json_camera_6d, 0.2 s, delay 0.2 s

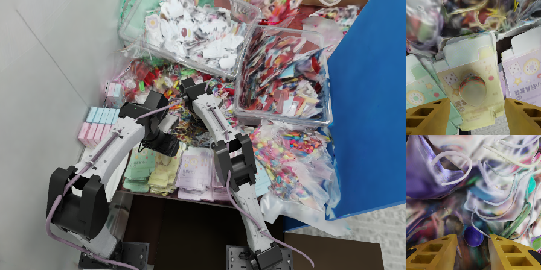R 26 -32 966, 25 33 91, 88 31 -36, 29. L -127 42 843, 18 37 91, 91 30 -30, 52. Camera 914, 2 -40 -91
{"right": {"position": [0.026, -0.032, 0.966], "rotation": [0.400, -0.891, 0.217, 0.881, 0.308, -0.360], "gripper": 0.029}, "left": {"position": [-0.127, 0.042, 0.843], "rotation": [0.380, -0.881, 0.282, 0.908, 0.296, -0.298], "gripper": 0.052}}

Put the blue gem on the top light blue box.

{"right": {"position": [0.028, -0.027, 0.974], "rotation": [0.394, -0.886, 0.244, 0.888, 0.298, -0.350], "gripper": 0.030}, "left": {"position": [-0.132, 0.042, 0.845], "rotation": [0.372, -0.883, 0.287, 0.911, 0.288, -0.296], "gripper": 0.052}}
